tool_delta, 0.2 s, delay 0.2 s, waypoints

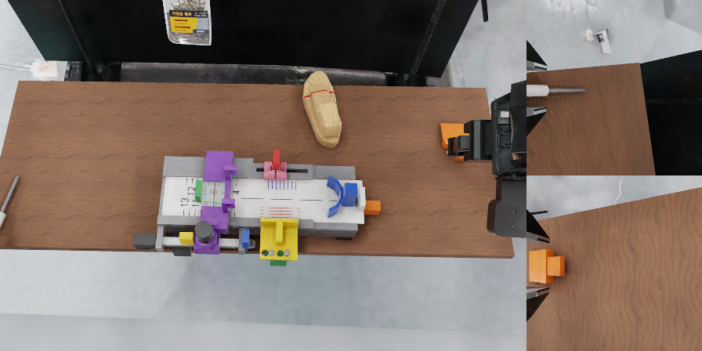R 320 785 412, 1 93 37, -100 0 3, 43. L -417 791 286, 12 59 80, 98 6 -19, 36. Camera 936, 0 91 42, 100 0 0

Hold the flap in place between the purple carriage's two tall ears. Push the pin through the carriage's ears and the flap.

R502501528500500500499 L495501524497484495501
